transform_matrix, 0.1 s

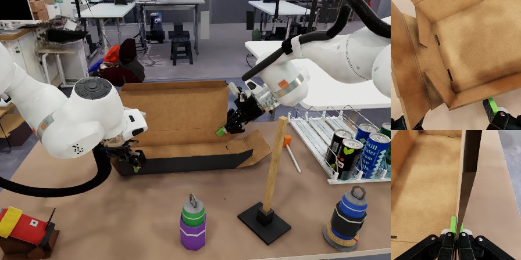R 685 -103 45, -3 78 -62, 100 7 4, 4. L 521 217 44, 42 2 -91, -31 -94 -16, 84. Camera -149 53 564, 85 -7 -52, -8 -100 0
right matrix: -0.070 0.997 -0.030 0.685 0.620 0.067 0.782 -0.103 0.782 0.036 -0.623 0.045; gripper: 0.004
left matrix: 0.851 -0.312 0.423 0.521 -0.351 -0.936 0.017 0.217 0.391 -0.162 -0.906 0.044; gripper: 0.084

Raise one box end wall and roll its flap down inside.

right matrix: -0.072 0.996 -0.048 0.680 0.622 0.083 0.779 -0.104 0.780 0.026 -0.625 0.041; gripper: 0.000
left matrix: 0.841 -0.365 0.400 0.523 -0.437 -0.893 0.104 0.203 0.320 -0.262 -0.911 0.051
